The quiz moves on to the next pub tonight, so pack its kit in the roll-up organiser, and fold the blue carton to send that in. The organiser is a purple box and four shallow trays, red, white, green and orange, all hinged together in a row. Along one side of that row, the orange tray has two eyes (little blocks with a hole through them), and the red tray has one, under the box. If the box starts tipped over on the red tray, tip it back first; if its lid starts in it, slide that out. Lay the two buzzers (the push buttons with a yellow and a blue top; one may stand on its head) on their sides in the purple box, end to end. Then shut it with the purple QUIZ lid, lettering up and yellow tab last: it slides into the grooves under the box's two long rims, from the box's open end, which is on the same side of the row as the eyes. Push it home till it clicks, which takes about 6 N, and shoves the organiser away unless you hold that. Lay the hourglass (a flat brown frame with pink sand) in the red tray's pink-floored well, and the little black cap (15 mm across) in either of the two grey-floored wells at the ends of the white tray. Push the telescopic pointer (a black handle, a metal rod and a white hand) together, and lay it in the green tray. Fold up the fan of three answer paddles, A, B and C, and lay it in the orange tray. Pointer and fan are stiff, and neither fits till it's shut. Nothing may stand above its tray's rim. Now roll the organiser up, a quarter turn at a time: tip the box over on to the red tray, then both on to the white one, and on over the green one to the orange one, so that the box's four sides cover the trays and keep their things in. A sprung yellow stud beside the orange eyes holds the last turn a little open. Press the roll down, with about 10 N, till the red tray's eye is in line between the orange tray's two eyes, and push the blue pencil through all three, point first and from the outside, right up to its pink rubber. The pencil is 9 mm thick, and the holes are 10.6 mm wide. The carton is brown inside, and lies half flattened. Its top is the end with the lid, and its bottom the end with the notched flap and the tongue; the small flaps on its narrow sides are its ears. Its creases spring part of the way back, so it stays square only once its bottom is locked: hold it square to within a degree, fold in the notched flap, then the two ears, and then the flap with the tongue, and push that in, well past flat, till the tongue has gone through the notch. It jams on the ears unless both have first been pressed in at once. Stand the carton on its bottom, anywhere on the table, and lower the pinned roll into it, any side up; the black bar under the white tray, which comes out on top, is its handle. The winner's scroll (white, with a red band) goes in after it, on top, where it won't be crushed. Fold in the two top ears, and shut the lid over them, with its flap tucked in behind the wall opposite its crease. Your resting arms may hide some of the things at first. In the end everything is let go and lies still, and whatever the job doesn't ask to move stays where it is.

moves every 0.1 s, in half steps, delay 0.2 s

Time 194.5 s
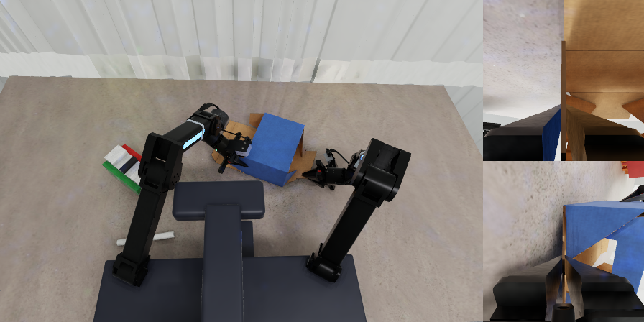C561 R559729361422555530449416521003 L509722365570565472537500593003

R488488505486502465498 L506506492
R488488507484502465498 L506506492
R488488507484502465498 L506506492
R486490507486502465498 L506506492
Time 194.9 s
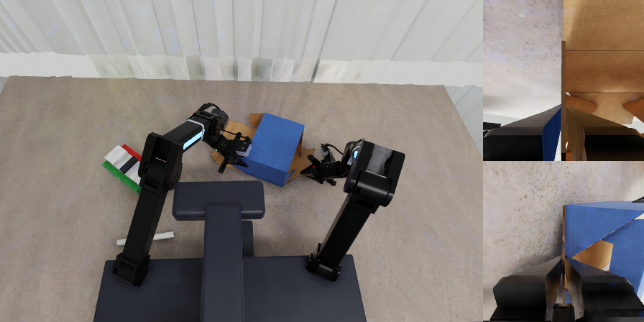C561 R557726361435571525434430527003 L509722365570565472537500593003

R486490507486502465498 L506506492
R488488507497502490514 L506506492
R490486505505502514514 L506506492
R488482507514500533525 L506506492
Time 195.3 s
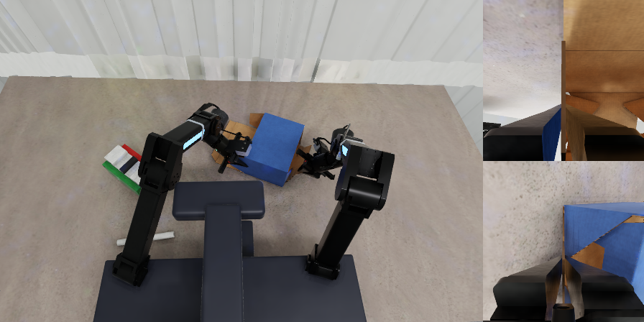C561 R554724363451585519421447532004 L509722365570565472537500593003

R488482507516500537515 L506506492
R488480505520498539519 L506506492
R490478505520496541512 L506506492
R490474505522496541519 L506506492
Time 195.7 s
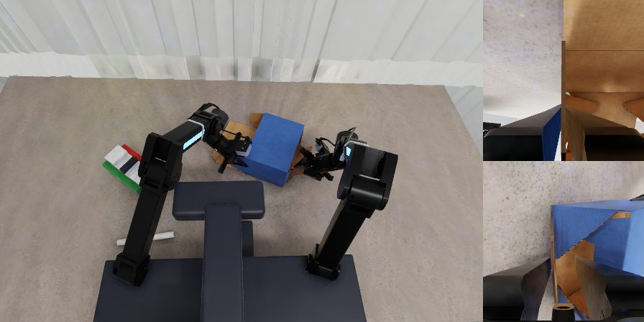C561 R553722363436573525434431530034 L509722365570565472537500593003

R492472504522498541513 L506506492
R494468504520498535523 L506506492
R494468504516498529517 L506506492
R494472504515498523510 L506506492
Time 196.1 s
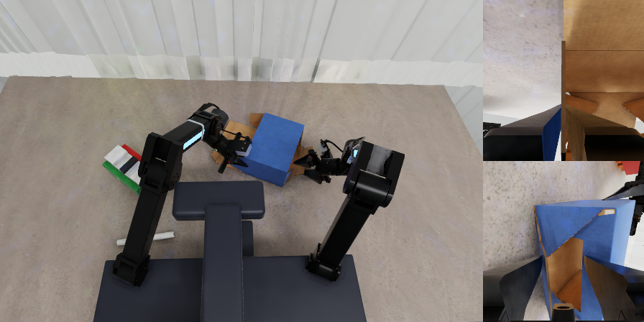C561 R553719364423556530450417524055 L509722365570565472537500593003

R496474502513498523517 L506506492
R494468502515500525516 L506506492
R496468502515500523510 L506506492
R496476502511500517500 L506506492
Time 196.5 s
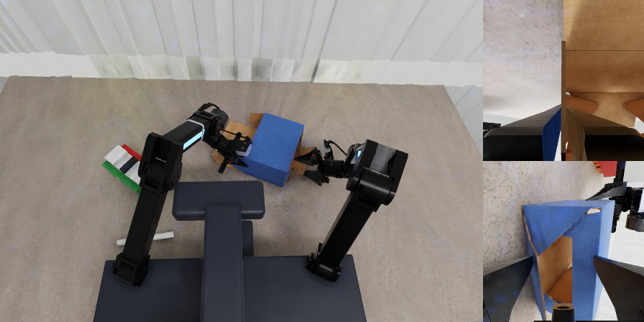C561 R552716364416544533461410519079 L509722365570565472537500593003

R494478504507500514500 L506506492
R494480504507500510500 L506506492
R494480506507500510500 L506506492
R494480506505502510500 L506506492
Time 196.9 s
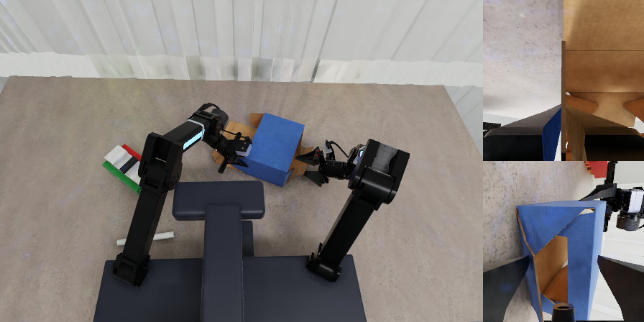C561 R553715363414539533465408516084 L509722365570565472537500593003

R494480506505502510500 L506506492
R494482506505502510500 L506506492
R496486504506500506500 L506506492
R496490502 L506506492
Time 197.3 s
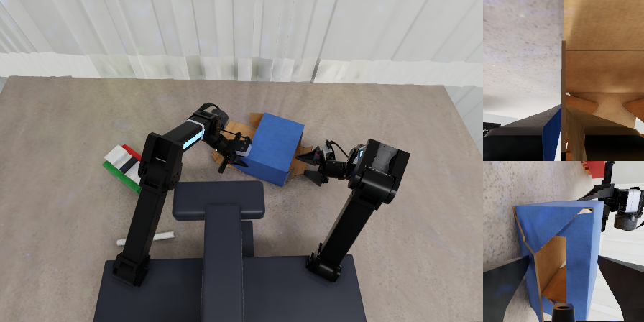C561 R552714364413536534468407516084 L509722365570565472537500593003

R498494502 L508506492
R498496502 L508506492
L508506492
R486490505 L508506492
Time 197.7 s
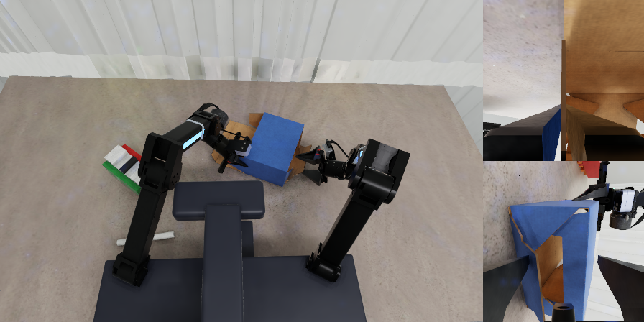C561 R552713364413534534469406514084 L508722365570565472537500593003

R474484506 L508506492
R463482510498500498500 L508506492
R463484510 L508506492
R465492510 L508506492
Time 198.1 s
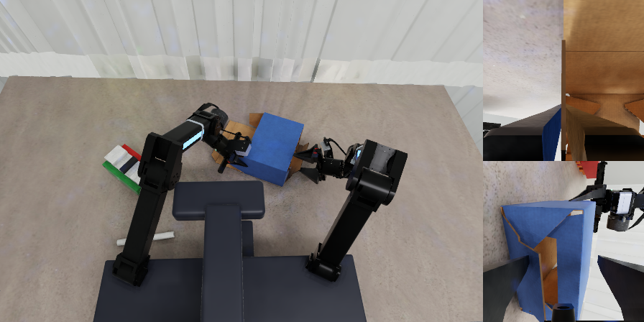C561 R549711365413534534468406513084 L508722365570565472537500593003

R469498512 L509506490
R471502512 L508506492
R473504512 L510506493
R475506511 L511506491
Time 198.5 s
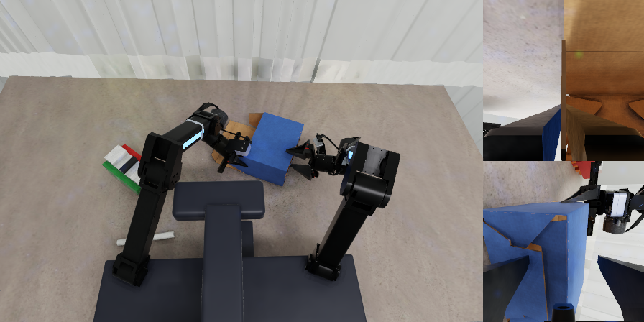C561 R543709366413534534468406514084 L508722365570566472537500593003

R471506510 L513506489
R469506510 L517504487
R469506508 L519504485498504496499
R469506508 L521504483498504496499
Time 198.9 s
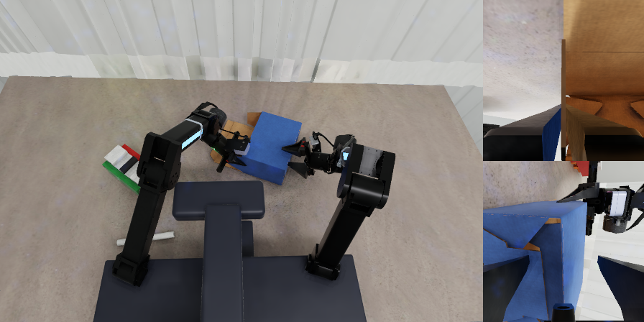C561 R540708368413534535469406514084 L507722366570567473536500593003

R470506506 L521504483498506494498
R476506505 L523504483498506494499
R482506505 L523504483496506494499
R480508507 L523504483496506494499
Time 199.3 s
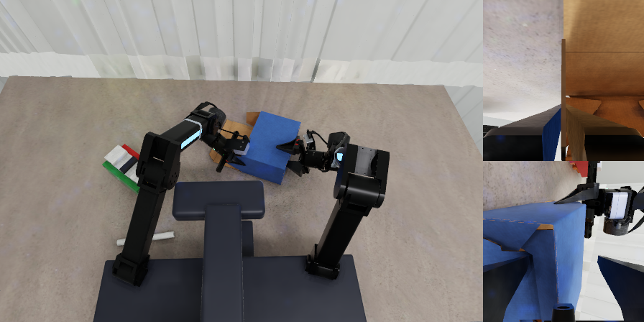C561 R535708370413534535469406514084 L506722366569567474535500594003

R479508509 L523504483498506494499
R488508507 L523504483498506494499
R494510504 L523504481496506494499
R496510502 L523504481496506494499
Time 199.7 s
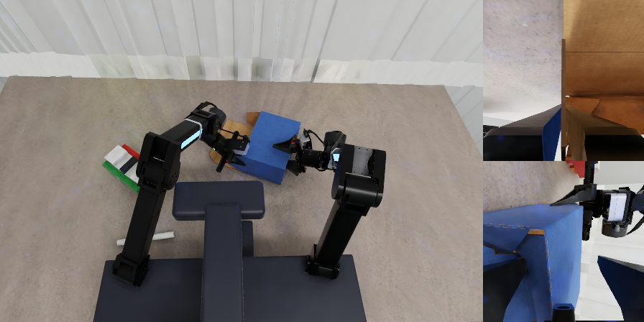C561 R532708371412533534470406514084 L506722366569567474536500593003

R496510502 L523504483496506494499
R496510502 L523504483496506494499
R496510504 L523504483496506494499
R496510504 L523504483496506494499
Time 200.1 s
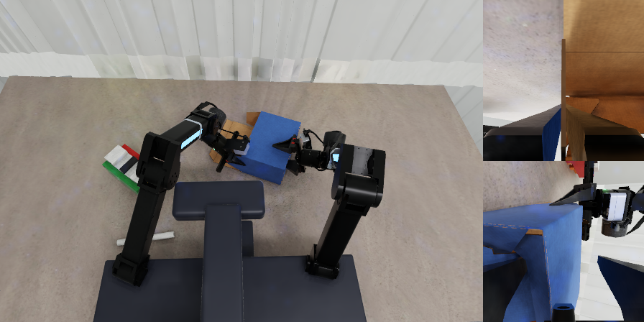C561 R532708371412533534470406514084 L506722366569567474536500593003

R496510502 L523504483496506494499
R496510502 L523504483496504494499
R496510502 L523504483496504494499
R498510504 L523504483496504494499
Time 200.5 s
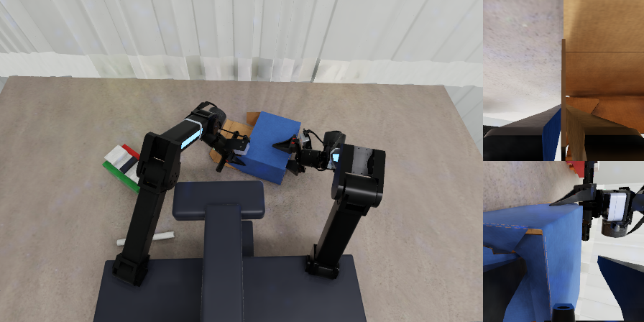C561 R532708371412533534470406514084 L506722366569567473536500593003

R498510504 L523504481496506494499
R537512486 L523504481496506494499
R578512471 L523504481496506494499
R609514458498504496500 L523504483496504494499
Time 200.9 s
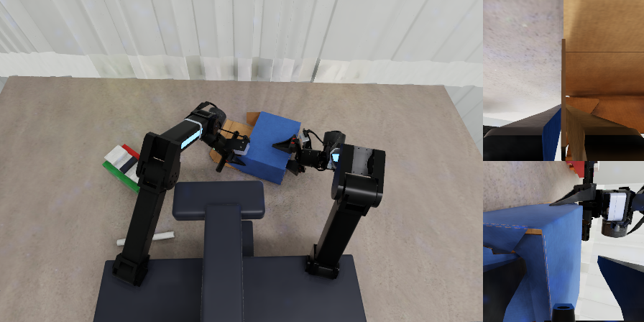C561 R532708370412533534470406513084 L506722366569567474536500593003

R613520453498502492500 L521504483496504492499
R583520447511490477495 L521504483496504492499
R558518437524480463495 L521502483494504494499
R538520436535472452484 L521502485494504494499
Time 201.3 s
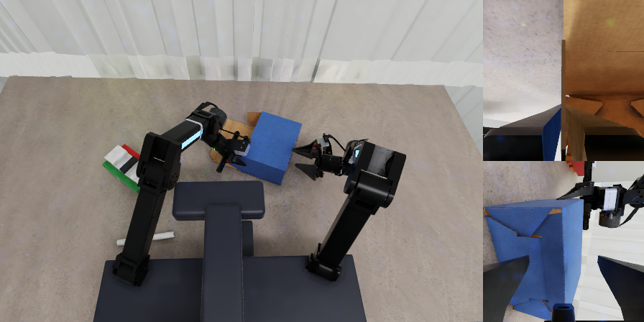C561 R552706364412531537471405511083 L507722366569568474537499593003

R534518436539470446486 L521504485494504494499
R530518436539468446477 L521504485494504492499
R532518436539468446484 L521504485496504492499
R532518438539468446476 L521502483496504492499
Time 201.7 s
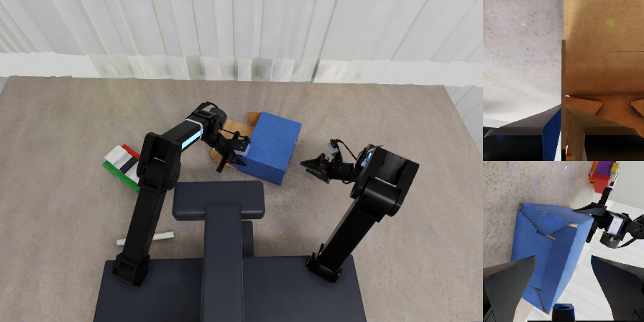C561 R556706354416543533449416480061 L507722366569568474537499593003

R534516438539468446483 L519504483494504494499
R534516438539468446475 L521504483494504494499
R534516438539470446483 L521502485494504492499
R534516438539470446479 L521502485496504492499
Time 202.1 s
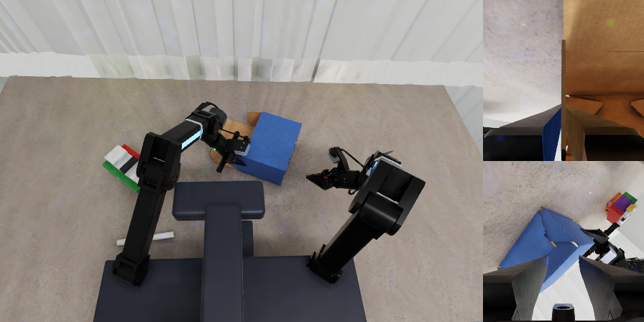C561 R559705346423554534436439453034 L507722366569568474537499593003

R536516440539470446487 L521504485496504492499
R536516440539470444484 L521504483494504494499
R536514438537468444491 L521502483494504494499
R527514458520478461500 L521502483494504494499
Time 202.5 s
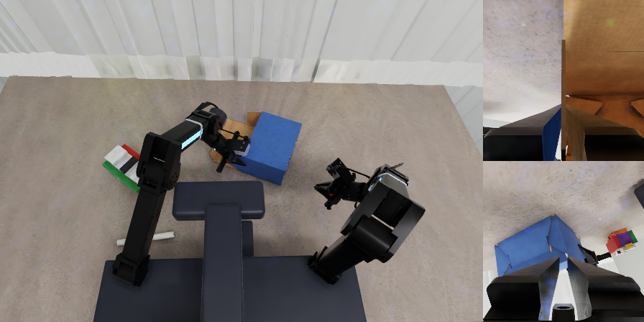C561 R563704336435564541434481427002 L507722366569568474537499593003

R518516475503490478500 L521504485494504492499
R511516483493498490500 L521504485494504492499
R513516485490500491500 L521504485496504492499
R513516485490500493500 L521502483496504492499
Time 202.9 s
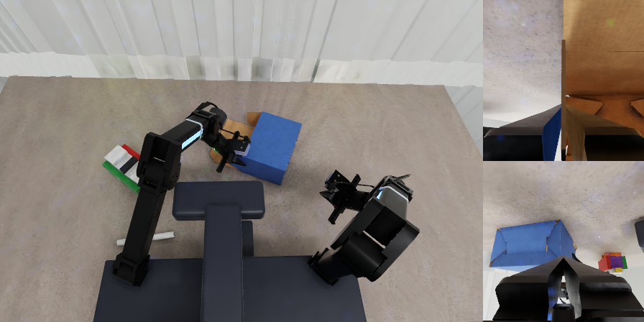C561 R565704332441567545440501420000 L507722366569568474537499593003

R513516485490500493500 L521504483494504494499
R509512488492500496500 L521504483494504494499
R504506492494500496500 L521504485494504494499
R502504496 L521504483494504492499
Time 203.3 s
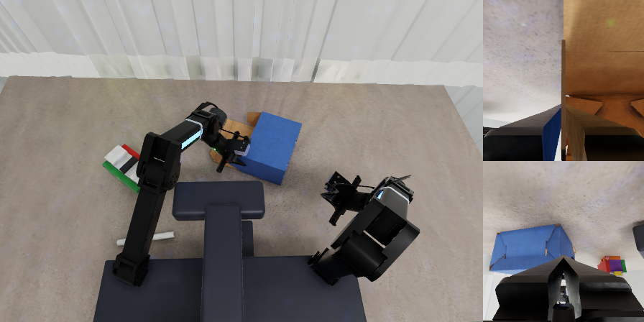C561 R566706331442570543440500420000 L507722366569568474537499593003

L521502483496504492499
L521504483494504494499
L521504485494504494499
L521502485494504494499
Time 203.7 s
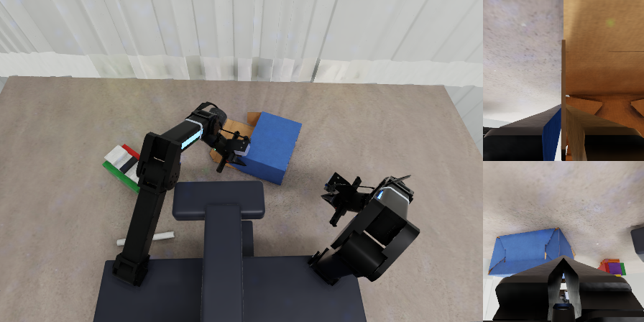C561 R567706330443571542440499420000 L507722366569568474537499593003

L519504483494504492499
L519504485496504492499
L527476484502504506498
L533448482507502522499
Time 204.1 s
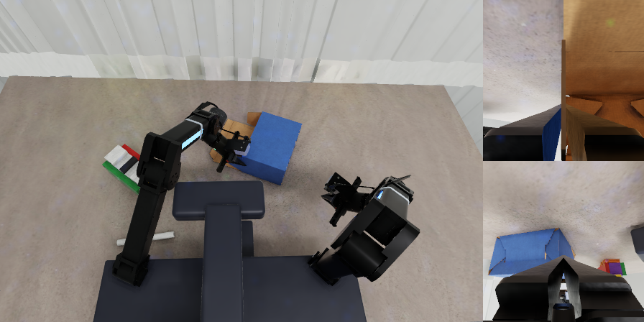C561 R567706330443571542440499420000 L507722366569568474537499593003

L531424482514502531499
L527408484512502527499
L492418494517508519499
L468422500519516511499
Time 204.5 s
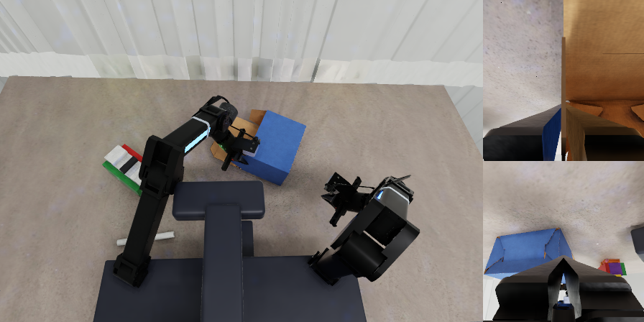C561 R567706330443571542440499420000 L508717365551583480538499592003

L449428507524524507499
L445434509526530504499
L447442509528534504499
L451448507528534504499
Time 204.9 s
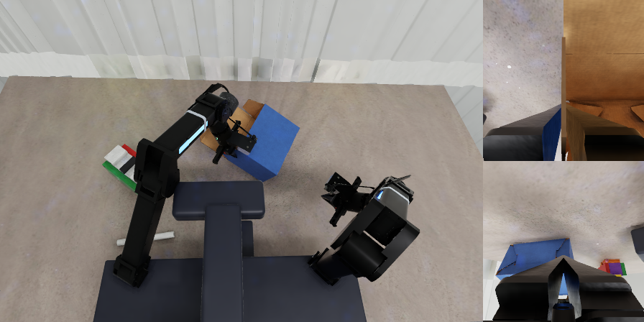C561 R567706330443571542440499420000 L496708368530595490546495589003

L455452507528534504499
L457454511530534504499
L461460516532534502499
L463464516532536504499
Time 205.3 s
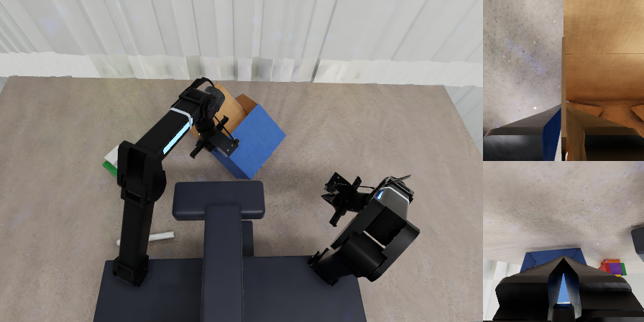C561 R567706330443571542440499420000 L479703370512599502563490577003

L465466518530536504499
L467468520532536504499
L469472520532536504499
L471474522534538504499
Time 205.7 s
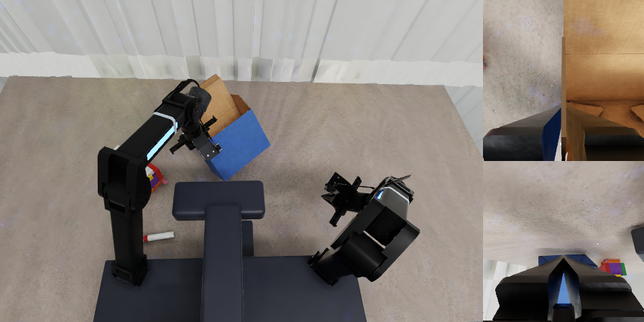C561 R567706330443571542440499420000 L464699373498598519578490562003

L471476524534538506499
L472476526536538506499
L474478529536538506499
L474478531536540506499
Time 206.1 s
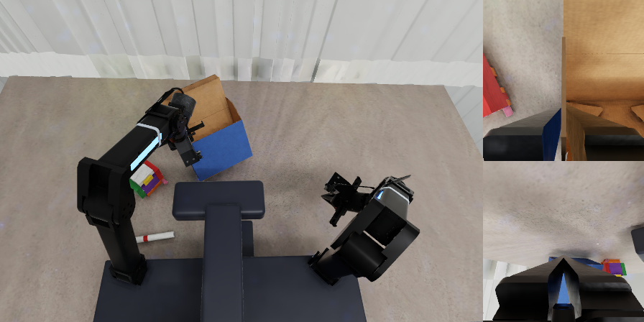C561 R567706330443571542440499420000 L450698375487592537589494546003

L476480533536540508499
L478480533538542508499
L494490530532536504499
L504498526526530502499
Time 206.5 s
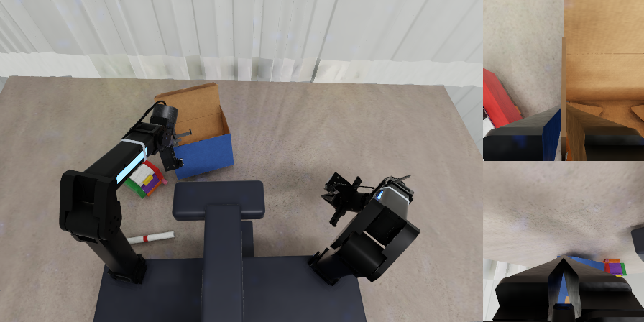C561 R567706330443571542440499420000 L437699377482581556596502527003

L517516519516524497499
L523532513508518494498
L528524508502516492524
L530512500498516492524
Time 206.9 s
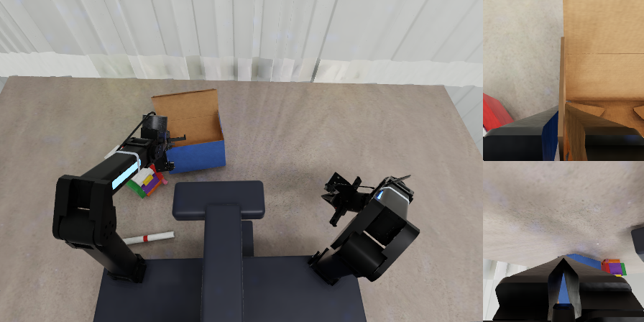C561 R567706330443571542440499420000 L434701381483572567598504521003

L532504498497514488517
L535486510505514486500
L535486510505514486500
L535484510505514486500
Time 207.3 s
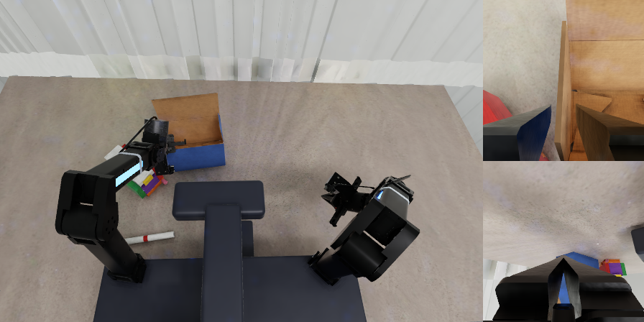C561 R567706330443571542440499420000 L433705379481574564598507520025

L533486510505514486500
L526492508503510488500
L516498503500506492500
L510498501
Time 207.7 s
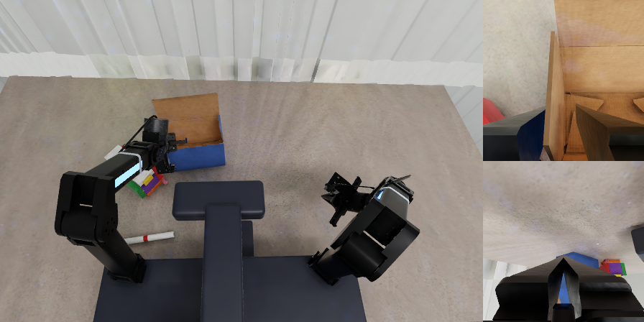C561 R567706330443571542440499420000 L436704380488574566599503516025

L506500500
hold
hold
hold
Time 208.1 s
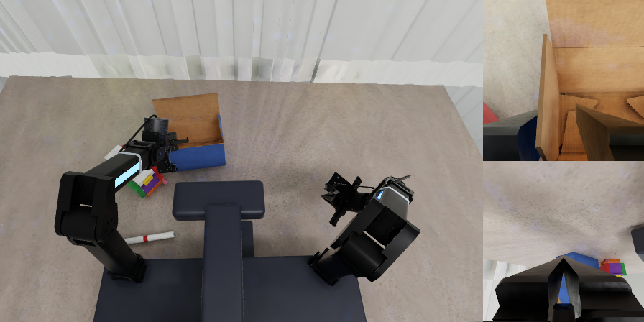C561 R567706330443571542440499420000 L437703381489574567599501515025

hold
L495480478
L489458457
L492432439
L498422432
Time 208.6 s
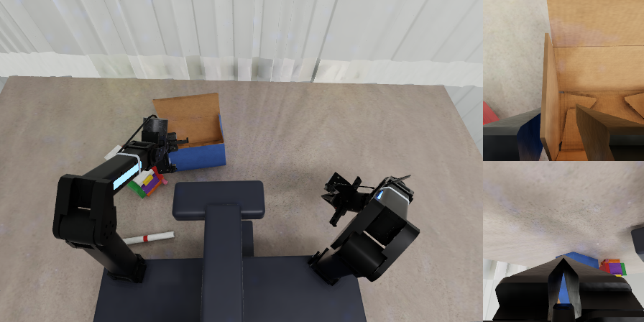C561 R567706330443571542440499420000 L437701379490574567599500514025

L494442438494486492500
L485466451491472481500
L470498468488454469500
L463514480488444459500
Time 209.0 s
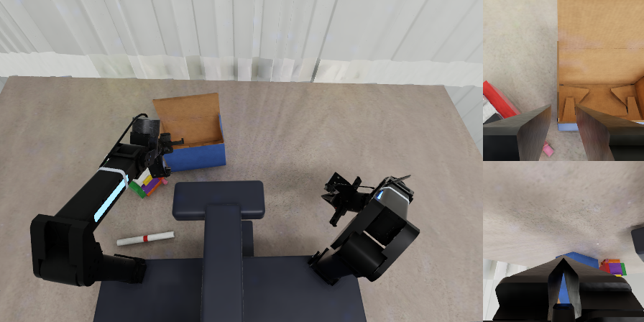C561 R567706330443571542440499420000 L437687367491575566598495519025

L461524488487440453500
L463524488487438451500
L467522488489438451500
L467522488489438451500
